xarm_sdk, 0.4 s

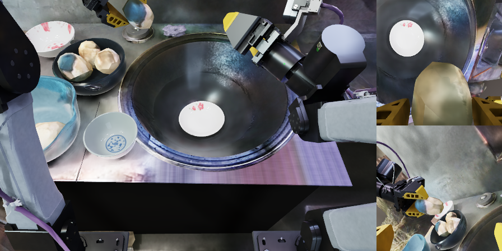R 357 -98 266, 75 64 16, 57 -51 -64, 89. L 442 121 254, 24 -58 -77, 28 -72 63, 50. Camera -64 0 544, 57 1 -82, 0 -100 -1
right.set_servo_cartesian([356.8, -97.6, 266.4, -76.5, -48.6, -59.7])
right.set_gripper_position(818)
left.set_servo_cartesian([442.4, 120.8, 254.1, 140.8, -0.6, 21.5])
left.set_gripper_position(461)

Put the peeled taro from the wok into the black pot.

right.set_servo_cartesian([358.7, -100.2, 259.2, -78.8, -47.8, -58.5])
right.set_gripper_position(822)
left.set_servo_cartesian([449.8, 239.1, 210.8, 167.8, -14.0, 8.2])
left.set_gripper_position(95)
